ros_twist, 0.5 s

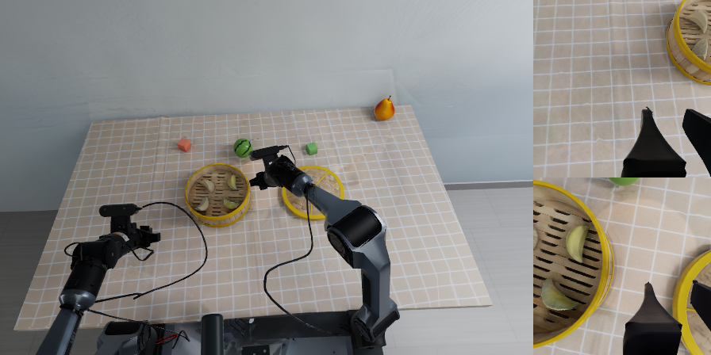R 433 -70 102, 43 10 -90, 23 -97 0, 40. L 248 292 167, 56 -2 -83, -2 -100 0, 34. Camera -89 -42 933, 54 -2 -84, -6 -100 -2

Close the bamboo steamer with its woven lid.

right_twist: {linear: {x: -0.017, y: -0.111, z: -0.010}, angular: {x: 0.01, y: -0.01, z: -0.01}}
right_gripper: {position: 0.042}
left_twist: {linear: {x: 0.000, y: 0.000, z: 0.000}, angular: {x: 0.00, y: 0.00, z: 0.00}}
left_gripper: {position: 0.035}
